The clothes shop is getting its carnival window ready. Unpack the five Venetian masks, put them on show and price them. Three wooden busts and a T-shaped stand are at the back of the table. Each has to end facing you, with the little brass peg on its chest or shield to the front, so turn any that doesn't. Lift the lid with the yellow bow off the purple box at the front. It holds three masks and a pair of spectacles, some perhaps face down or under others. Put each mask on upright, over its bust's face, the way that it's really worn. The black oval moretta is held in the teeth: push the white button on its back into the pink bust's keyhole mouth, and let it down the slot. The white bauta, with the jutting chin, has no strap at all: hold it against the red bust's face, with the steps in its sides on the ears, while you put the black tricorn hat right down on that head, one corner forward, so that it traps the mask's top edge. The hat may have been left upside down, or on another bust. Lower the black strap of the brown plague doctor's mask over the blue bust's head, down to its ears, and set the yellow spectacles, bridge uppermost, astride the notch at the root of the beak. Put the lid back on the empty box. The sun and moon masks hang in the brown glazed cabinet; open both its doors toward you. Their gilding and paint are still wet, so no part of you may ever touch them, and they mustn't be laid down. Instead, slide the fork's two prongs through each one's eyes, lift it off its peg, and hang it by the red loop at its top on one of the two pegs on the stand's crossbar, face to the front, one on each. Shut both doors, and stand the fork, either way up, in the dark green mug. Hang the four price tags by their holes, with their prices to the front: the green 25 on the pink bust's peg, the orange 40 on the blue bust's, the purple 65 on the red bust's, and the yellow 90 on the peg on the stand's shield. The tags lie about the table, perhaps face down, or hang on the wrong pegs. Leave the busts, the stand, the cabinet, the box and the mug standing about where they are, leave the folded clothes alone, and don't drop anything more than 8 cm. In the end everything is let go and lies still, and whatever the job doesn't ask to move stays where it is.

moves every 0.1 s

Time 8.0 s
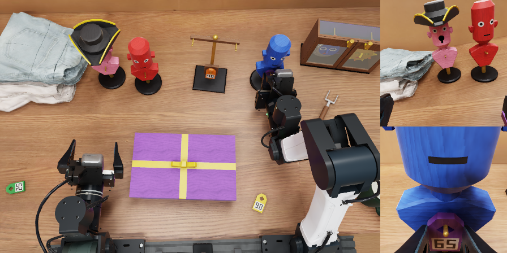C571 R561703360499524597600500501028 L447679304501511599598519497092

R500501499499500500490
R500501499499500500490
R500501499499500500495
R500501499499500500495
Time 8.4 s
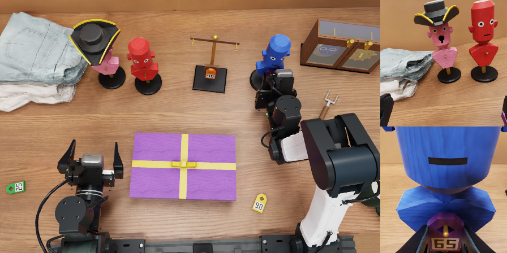C571 R561703360499524597600500501027 L447679304501511599598519497092

R500501499499500500495
R500501499499500500505
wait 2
R497496499500500501500
R493492498
R495491498
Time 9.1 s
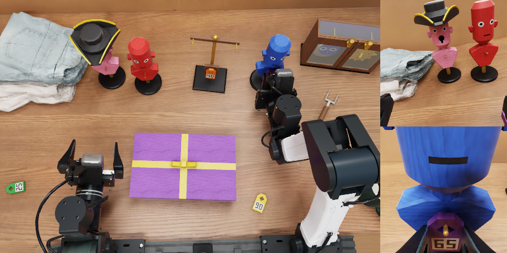C571 R561703360499526597600500501027 L447679304501511599598519497092

R496491498500501502500
R496492497
R497493495500501502500
R497494495
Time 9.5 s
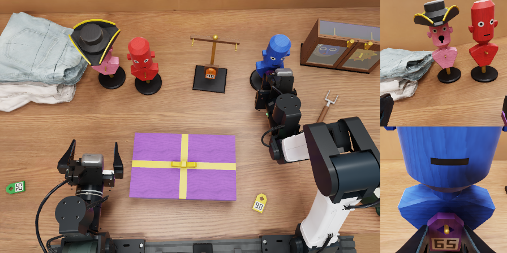C571 R561703359499528596600500501027 L447679304501511599598519497092

R497493495
R498493496500500501500
R498494497
R499495498500500501500
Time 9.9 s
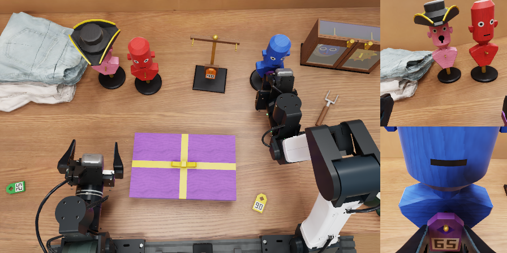C571 R561703359500529596600499501027 L447679304501511599598519497092

R500496499
R500496499
R499496499
R499496499
R499496499
R500496499
R500496499
